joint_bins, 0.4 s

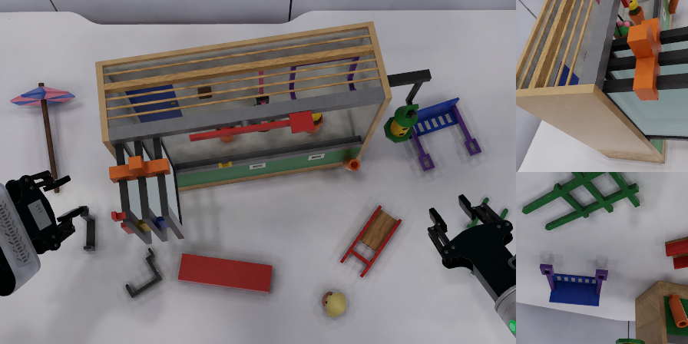R joints 43 76 -39 106 -56 -87 -215, 321 -242 142, 82 28 -50, -38 92 -11, 34. L joints -65 -46 28 -120 50 35 76, 337 239 187, 55 -34 -77, -83 -33 -45, 34. Camera 156 4 868, 30 0 -96, -1 -100 0

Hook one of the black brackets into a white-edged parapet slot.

128 128 128 128 128 128 128 162 173 88 118 129 109 192 126 163
